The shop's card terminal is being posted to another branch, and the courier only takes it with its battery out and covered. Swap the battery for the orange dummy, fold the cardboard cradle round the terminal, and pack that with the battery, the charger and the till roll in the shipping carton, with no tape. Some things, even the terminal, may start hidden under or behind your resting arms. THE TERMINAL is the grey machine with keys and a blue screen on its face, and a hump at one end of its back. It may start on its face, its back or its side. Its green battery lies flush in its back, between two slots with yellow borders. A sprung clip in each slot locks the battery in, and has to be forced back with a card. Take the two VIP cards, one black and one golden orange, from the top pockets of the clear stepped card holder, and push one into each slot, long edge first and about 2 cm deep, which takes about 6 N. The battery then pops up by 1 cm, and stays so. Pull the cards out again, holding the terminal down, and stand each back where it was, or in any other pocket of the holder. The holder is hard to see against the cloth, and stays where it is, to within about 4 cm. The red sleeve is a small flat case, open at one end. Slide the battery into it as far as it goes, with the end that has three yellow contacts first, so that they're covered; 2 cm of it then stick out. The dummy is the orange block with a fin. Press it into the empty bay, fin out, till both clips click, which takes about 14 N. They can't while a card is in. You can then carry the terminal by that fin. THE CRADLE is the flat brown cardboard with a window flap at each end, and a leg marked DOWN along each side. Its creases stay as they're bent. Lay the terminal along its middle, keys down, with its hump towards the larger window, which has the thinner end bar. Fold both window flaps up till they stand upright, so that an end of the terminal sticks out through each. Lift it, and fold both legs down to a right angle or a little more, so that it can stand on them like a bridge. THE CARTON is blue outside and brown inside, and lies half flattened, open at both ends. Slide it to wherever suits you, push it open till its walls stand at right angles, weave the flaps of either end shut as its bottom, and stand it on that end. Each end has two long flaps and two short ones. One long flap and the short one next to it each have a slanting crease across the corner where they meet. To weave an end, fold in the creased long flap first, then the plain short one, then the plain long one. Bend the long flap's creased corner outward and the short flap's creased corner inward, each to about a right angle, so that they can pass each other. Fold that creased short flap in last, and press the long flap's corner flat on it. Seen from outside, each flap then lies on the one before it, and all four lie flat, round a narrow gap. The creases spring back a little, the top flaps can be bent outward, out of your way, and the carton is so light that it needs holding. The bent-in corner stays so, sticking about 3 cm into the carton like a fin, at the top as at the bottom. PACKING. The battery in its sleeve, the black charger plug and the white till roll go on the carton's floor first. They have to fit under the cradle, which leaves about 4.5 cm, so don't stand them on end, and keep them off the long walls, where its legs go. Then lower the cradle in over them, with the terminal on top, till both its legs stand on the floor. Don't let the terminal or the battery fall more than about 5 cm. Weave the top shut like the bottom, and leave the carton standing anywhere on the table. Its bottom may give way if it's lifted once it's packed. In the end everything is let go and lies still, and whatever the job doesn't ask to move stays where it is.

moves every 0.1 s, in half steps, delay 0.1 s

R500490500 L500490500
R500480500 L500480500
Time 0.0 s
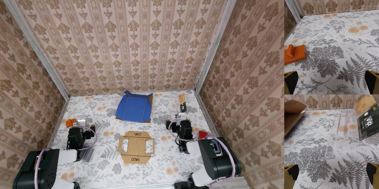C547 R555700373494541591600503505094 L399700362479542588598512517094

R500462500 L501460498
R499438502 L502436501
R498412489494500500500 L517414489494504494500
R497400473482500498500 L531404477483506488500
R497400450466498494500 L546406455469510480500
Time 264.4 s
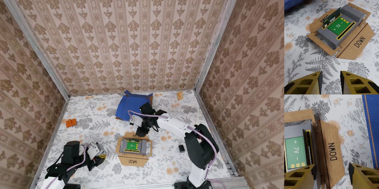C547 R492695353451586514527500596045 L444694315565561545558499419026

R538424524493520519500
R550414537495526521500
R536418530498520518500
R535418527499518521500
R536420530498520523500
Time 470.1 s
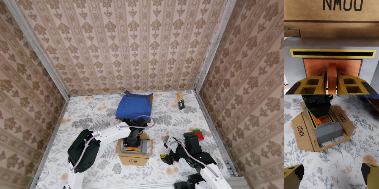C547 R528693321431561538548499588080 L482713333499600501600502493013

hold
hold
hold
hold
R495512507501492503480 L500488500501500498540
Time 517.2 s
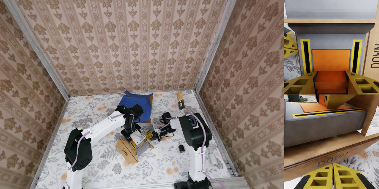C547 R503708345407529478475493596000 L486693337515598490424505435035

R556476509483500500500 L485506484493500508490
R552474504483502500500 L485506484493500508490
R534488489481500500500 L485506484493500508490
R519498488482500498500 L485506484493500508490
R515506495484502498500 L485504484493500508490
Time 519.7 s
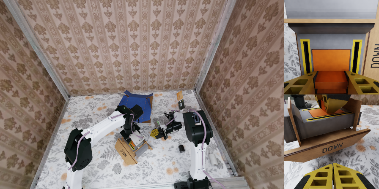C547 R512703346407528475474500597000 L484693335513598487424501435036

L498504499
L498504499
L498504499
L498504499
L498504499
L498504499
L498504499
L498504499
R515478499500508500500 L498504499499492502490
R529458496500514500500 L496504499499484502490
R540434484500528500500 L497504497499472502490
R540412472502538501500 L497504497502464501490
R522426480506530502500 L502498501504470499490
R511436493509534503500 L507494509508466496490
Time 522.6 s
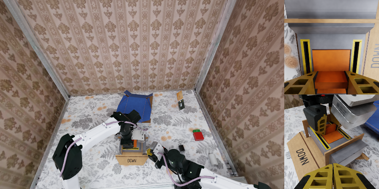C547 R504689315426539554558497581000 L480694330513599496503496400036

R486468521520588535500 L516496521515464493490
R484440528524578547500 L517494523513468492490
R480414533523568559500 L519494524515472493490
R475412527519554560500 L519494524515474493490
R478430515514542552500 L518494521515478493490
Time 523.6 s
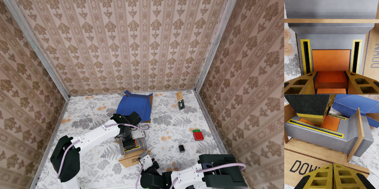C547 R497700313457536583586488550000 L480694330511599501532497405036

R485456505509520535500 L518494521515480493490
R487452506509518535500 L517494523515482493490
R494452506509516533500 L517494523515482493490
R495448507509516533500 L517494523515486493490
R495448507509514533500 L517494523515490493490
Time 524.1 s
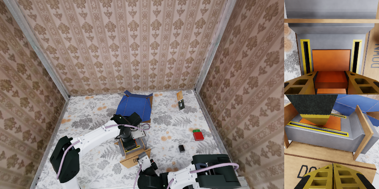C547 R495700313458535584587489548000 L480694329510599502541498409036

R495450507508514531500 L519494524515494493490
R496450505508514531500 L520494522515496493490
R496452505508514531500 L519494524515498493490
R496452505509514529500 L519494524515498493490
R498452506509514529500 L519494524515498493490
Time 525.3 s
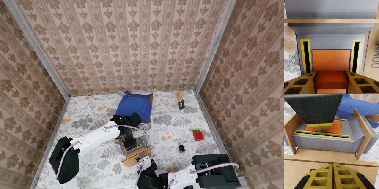C547 R495698313459531586589494545000 L481694330511599506543500410036

R498472506505506517500 L511496512506498494490
R499476504504506514500 L511496512506500494490
R501478504504506512500 L511496512506500496490
R501480504503504510500 L511496512506500496490
R501480504503504510500 L511496512506500494490
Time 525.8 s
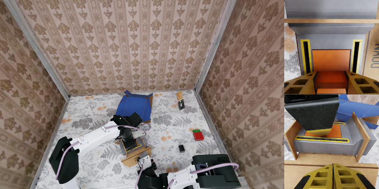C547 R494697313459529587590497544000 L481694330511599506544501410036

R501480503503504510500 L511496512506500494490
R501480503503504510500 L511496512506500496490
R501480503503504510500 L511496512506500496490
R501480504503504510500 L511496512506500496490
R501480504503504510500 L511496512506500496490
R499482502503504510500 L511496512506500496490
R499484502503504510500 L511496512506500496490
R499484502501502509500 L509496512506500496490
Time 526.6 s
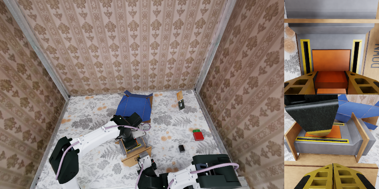C547 R494696313460528587590497543000 L481694331512599507544501410036

R499486502502502507500 L507498509
R499486502502502507500 L504498506
R499486502502502507500
R499486502502502507500
R499486502502502507500
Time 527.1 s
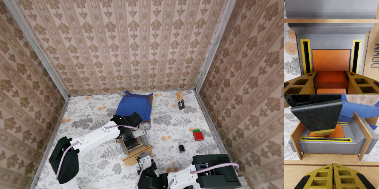C547 R494696313460528587590497543000 L482694332513599509544502410036

R499486502502502507500
R499488502502502507500
R499490502
R501496503
hold
hold
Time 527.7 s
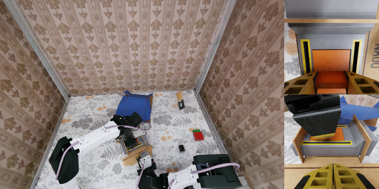C547 R494694314459526588591500542000 L482694332513599509544502410036

hold
hold
R502510501
R502518501
R502528501
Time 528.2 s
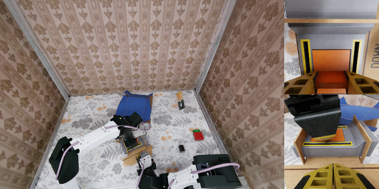C547 R494694314459525588591502542000 L482694332513599509544502410036

R504540499
R507544498503500492500
R509544499502500494500
R509544499502500494500
R510544497502498494500
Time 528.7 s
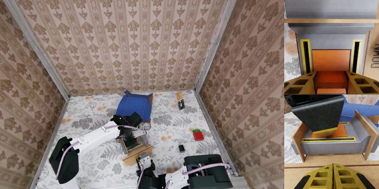C547 R493698314459524588591503541000 L482694332513599509544502410036

R510544497502498494500
R510544497503498492500
R507542498502498494500
R506540500502498494500
R508540503501498492500
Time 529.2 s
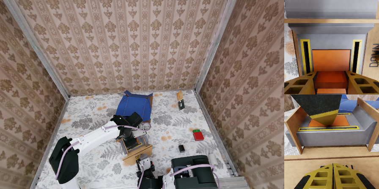C547 R492703314459523588591504541000 L482693332513599509544502410036

R508540507501498492500
R507542511501498492500
R505544515500498489500
R504542518500498489500
R499536521498496489500
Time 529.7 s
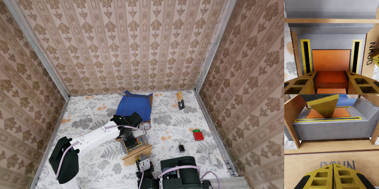C547 R492707315460521589591505540000 L482693333513599510544504410036

R492534523497494490500 L500502494
R488530523497492490500 L498502493
R486528516497492490500 L498502493
R487524512497492490500 L498502493
R485522512496492492500 L499502491
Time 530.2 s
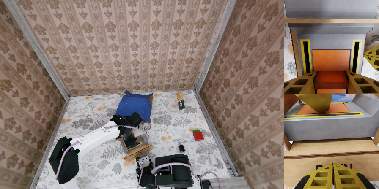C547 R492709319461521590592503539000 L482693333513598511544504410036

R486522514496492492500 L499502491
R484524515496492494500 L499502491
R486522516498492495500 L500502489
R486522514498492495500 L500502487494500498490
R488522511498492495500 L502502488492500497490
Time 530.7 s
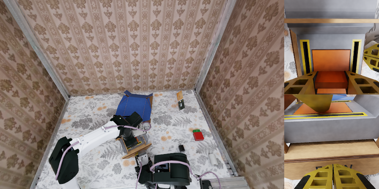C547 R490710322461522590592503539000 L482693334512598513544506410036

R490522505496492492500 L502502488492500497490
R490520503496492492500 L502504488492500499490
R491520501496492494500 L503504486492500499490
R491520501496492494500 L503504486492500499490
R491520501496492494500 L502504488492500497490
R491520501496492494500 L502504488492500497490
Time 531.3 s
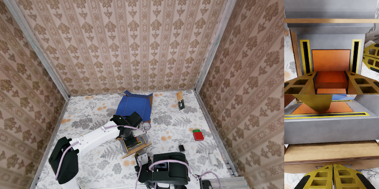C547 R490710322461521590592503540000 L482693334512598513544506411036

R493520502496492494500 L503504486492500499490
R493518502496494494500 L503504486492502499490
R494514500498496495500 L502504488492502499490
R496510499 L502504488492500499490
R496510499 L502504488494500498490
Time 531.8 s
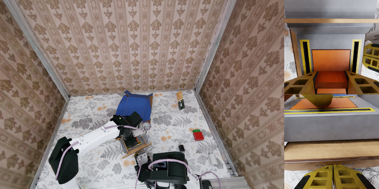C547 R490711323460523589591502541000 L482693334512598513544506411036

R496510499 L502504488494500498490
R496510499 L503504486492502499490
R496510499 L502504488492502499490
R498512499 L502506488492500499490
R498512499 L503504486492500499490
R499510497 L503504486492500499490
R499510497 L503504486492502499490
R498512499 L502506488492500499490
R498510499 L502504488492500499490
R498510499 L502506488492502499490
R498510499 L503506486492502499490
R498510499 L502506488492500499490
R499510497 L502504488492500499490
R499510497 L503506486492502499490
R499510497 L503506486492502499490
R501510498 L503506486492500499490
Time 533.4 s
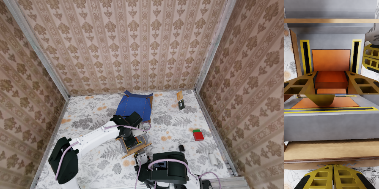C547 R489711323459523588591502542000 L482693334513598513544506411036

R501510498 L503506486492500499490
R501508498 L502506488492502499490
R501508498 L502506488492502499490
R503508499 L502506488492502499490
R503508499 L503506486492500499490
R503508499 L503506486492500499490
R503508499 L502504488494500500490
R503508499 L502504488494500500490
R503508499 L502504488494500498490
R503508499 L504504489494500498490
R503508499 L502504488494500500490
R503506499 L500506487494500500490
R502504501 L500504489494500500490
L501504490
L500504489
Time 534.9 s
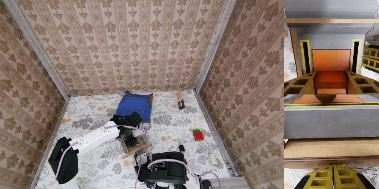C547 R489712323458524588591501543000 L482693333513598512544505410036

L500504489
L501504490
L501504490
L501504490
L501504492
L501504492
L501504492
L501504492
L501504492
L503504492
L501504492
R508496484 L501504492
R516492467 L501504492
R526486452 L501504492
R536478441 L499504496
R534474459502506507500 L497504497
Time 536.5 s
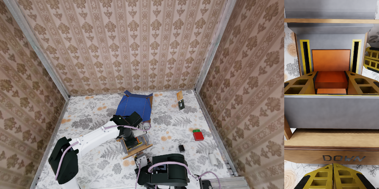C547 R490713318457526586589498545000 L483693333515598510544503410036

R539464461502510507500 L496504501
R547460457501510503500 L494504500
R545452457501508503500 L494504500
R546456467502510501500 L494504500
R546484489504512495500 L494504500
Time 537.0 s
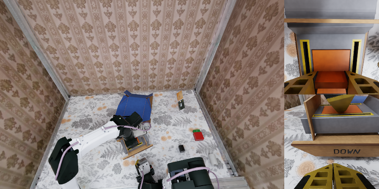C547 R491705308454525585588504547000 L483693332515598510544503410036

R539498497505510491500 L494504500
R529502502504508495500 L494504500
R523496500504508499500 L494504500
R519492500504506501500 L494504500
R517490500505506504500 L496504501
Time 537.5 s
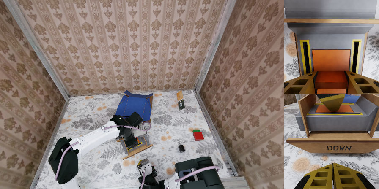C547 R495705307458527587590500544000 L483693332515598510544502410036

R515488499505506504500 L495504502
R513486498504506506500 L497504503
R513488498504504506500 L497504503
R513486498504504506500 L497504503
R513486498504504506500 L497504503
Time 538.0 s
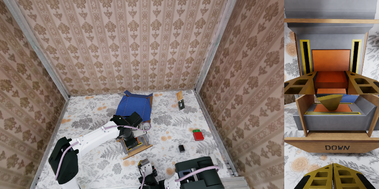C547 R495705308458527587590499544000 L483693332515598510544502410036

R513486498504504506500 L497504503
R513486498504504506500 L497504503
R513486498504504506500 L497504503
R511488498504504506500 L497504501
R509490499502504505500 L497504501
R506494500 L497504501
R504496501
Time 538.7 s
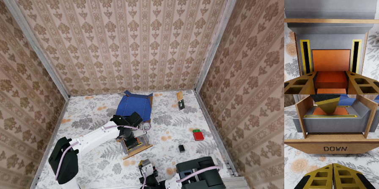C547 R496704307459524588590500543000 L483693332515598510544502410036

hold
hold
hold
hold
hold
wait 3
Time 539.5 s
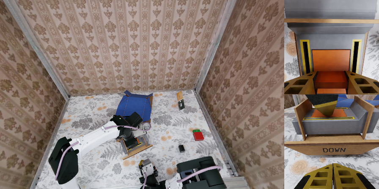C547 R497703307459524588591501542000 L483693332514598510544503410036

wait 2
R513498505498492495500 L478494501500494500490
R524494511494486492500 L454488503500486500490
R533488516489476488500 L429480502500478500490
R526488516486470486500 L414464510504470495490
R527496514485464482500 L409456510506466494490
R512510502488466479500 L436462507506476494490
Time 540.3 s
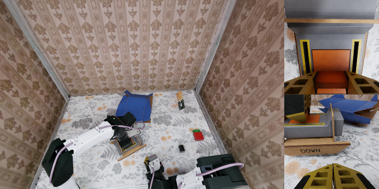C547 R505699311454527585589503546000 L472693332511599509553502415036

R513516500489464473500 L437472503503476497490
R515516499487460470500 L431480503501474496490
R528512504485458471500 L415480501501470498490
R515518495488462474500 L434476502501476496490
R515530488486456467500 L437474503504476495490
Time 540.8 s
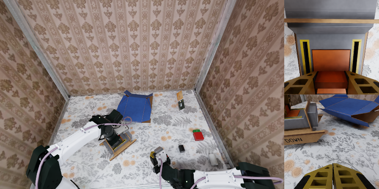C547 R512693316446531578583505555000 L457691333510599511568502426036

R517538487484452462500 L432480501504476495490
R528520493482450468500 L417482500501472496490
R508502484486454480500 L436482501501478496490
R498494476485448482500 L440482502503480497490
R496488475485444484500 L434484500503478497490
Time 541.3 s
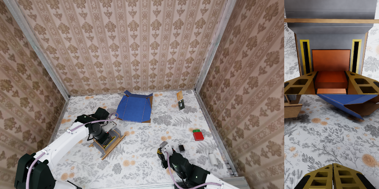C547 R521698320445547569577496564000 L442689334508599514580502440036

R510470491486446491500 L420486499501474496490
R493462485492450497500 L437484499503480497490
R482464479494446500500 L441486498503482497490
R479468476494444500500 L437488497501482496490
R495464490493452502500 L422488498501478496490
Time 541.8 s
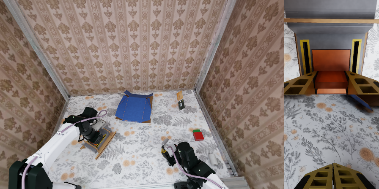C547 R527698321441559556567496574000 L430688335505599515588502453036

R486460491498458506500 L439488498502484494490
R479462488501460509500 L444488497504486495490
R477462488505464510500 L441490498504486495490
R483462494505470510500 L428490500504480495490
R482460498505476510500 L445490500504486495490
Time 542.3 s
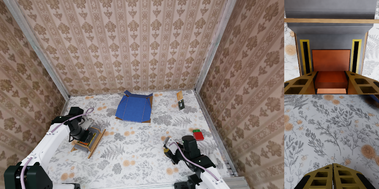C547 R531698321438565543556499583000 L412688335502599515596503472036

R479462499507478511500 L447490500504486495490
R477464498506482513500 L442492503505486493490
R478464501506484513500 L428494506505480493490
R480464503506486513500 L444494508504486495490
R480464503506486513500 L448496515504488495490
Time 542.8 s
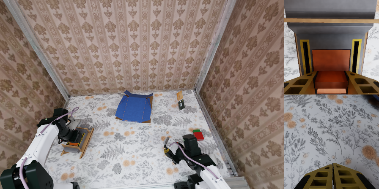C547 R531697320437566540553499585000 L397688334499599515599502489036

R480464503506486513500 L439496521506486496490
R480464503506488513500 L421494525508480494490
R479464505505488515500 L437490527510484497490
R479464505505488515500 L449500529511488498490
R479464505505488515500 L458510530511492498490
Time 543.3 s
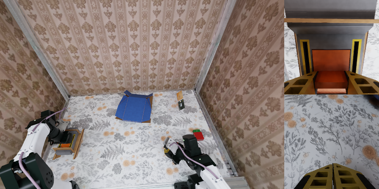C547 R531698320437566540552499585000 L384691332499599511600501505036

R479464505506488513500 L461512533513494498490
R481464506506488513500 L469520534513496500490
R482468504506488513500 L484522533513502500490
R482472502504490512500 L492526529513504500490
R482472502505490510500 L496526524510504497490
